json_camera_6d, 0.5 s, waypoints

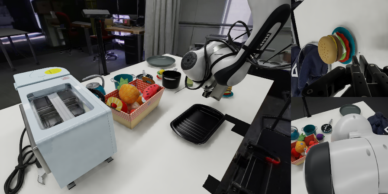R 374 -33 785, 64 29 71, -51 85 11, 9. Camera 444, 0 -85 -53
{"arm": {"position": [0.374, -0.033, 0.785], "rotation": [0.575, 0.433, -0.694, -0.510, 0.853, 0.110], "gripper": 0.009}}

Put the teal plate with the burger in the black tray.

{"arm": {"position": [0.400, -0.017, 0.821], "rotation": [0.569, 0.436, -0.697, -0.520, 0.848, 0.106], "gripper": 0.010}}
